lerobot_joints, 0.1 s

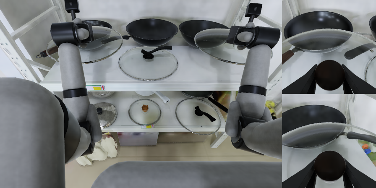R joints -20 4 21 -110 4 60 -2, 690 -360 -243, 91 -23 -34, -25 -97 -1, 36. L joints -17 4 16 -121 6 67 -1, 670 309 -225, 93 16 -34, 17 -99 0, 36. Torso joints 479. Base. Camera 63 60 21, 70 0 -72, 0 -100 0
{"right_j1.pos": -20.1, "right_j2.pos": 4.0, "right_j3.pos": 20.6, "right_j4.pos": -110.1, "right_j5.pos": 4.3, "right_j6.pos": 59.8, "right_j7.pos": -1.7, "right_grip.pos": 40, "left_j1.pos": -17.1, "left_j2.pos": 3.9, "left_j3.pos": 16.2, "left_j4.pos": -120.8, "left_j5.pos": 6.2, "left_j6.pos": 67.2, "left_j7.pos": -0.8, "left_grip.pos": 40, "t1.pos": 478.7, "forward.pos": 0.0, "left.pos": 0.0, "turn_left.pos": 0.0}

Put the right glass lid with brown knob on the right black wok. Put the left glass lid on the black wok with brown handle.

{"right_j1.pos": -20.1, "right_j2.pos": 4.0, "right_j3.pos": 20.6, "right_j4.pos": -110.1, "right_j5.pos": 4.3, "right_j6.pos": 59.8, "right_j7.pos": -1.7, "right_grip.pos": 0, "left_j1.pos": -17.1, "left_j2.pos": 3.9, "left_j3.pos": 16.2, "left_j4.pos": -120.8, "left_j5.pos": 6.2, "left_j6.pos": 67.2, "left_j7.pos": -0.8, "left_grip.pos": 0, "t1.pos": 478.7, "forward.pos": 9.9, "left.pos": 0.0, "turn_left.pos": 0.0}
